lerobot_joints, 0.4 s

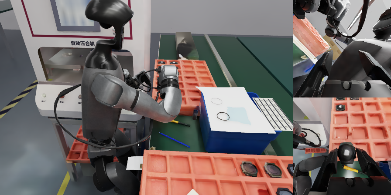R joints -72 -15 42 -9 66 75 -5, 248 121 128, 16 68 -72, 98 -22 1, 44. L joints 19 38 13 -30 -72 56 -76, 102 73 188, 6 -91 41, -54 32 78, 62. Camera 33 -637 606, 14 82 -55, 99 -16 0
{"right_j1.pos": -72.4, "right_j2.pos": -15.0, "right_j3.pos": 41.8, "right_j4.pos": -8.7, "right_j5.pos": 65.7, "right_j6.pos": 74.6, "right_j7.pos": -5.3, "right_grip.pos": 55, "left_j1.pos": 19.4, "left_j2.pos": 38.0, "left_j3.pos": 13.2, "left_j4.pos": -29.8, "left_j5.pos": -71.6, "left_j6.pos": 56.3, "left_j7.pos": -76.2, "left_grip.pos": 78}

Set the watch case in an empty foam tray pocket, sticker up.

{"right_j1.pos": -71.6, "right_j2.pos": -13.5, "right_j3.pos": 43.4, "right_j4.pos": -7.8, "right_j5.pos": 66.8, "right_j6.pos": 73.3, "right_j7.pos": -8.2, "right_grip.pos": 35, "left_j1.pos": 22.7, "left_j2.pos": 40.2, "left_j3.pos": 12.5, "left_j4.pos": -28.9, "left_j5.pos": -72.5, "left_j6.pos": 53.0, "left_j7.pos": -76.6, "left_grip.pos": 78}
